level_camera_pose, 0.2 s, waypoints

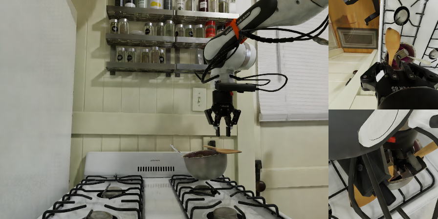R 219 16 799, 0 100 3, -99 1 -16, 35. Camera 209, 0 -9 100, 100 0 0
R555504450500600503401501484035

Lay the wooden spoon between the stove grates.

R553503454500600500401500487035
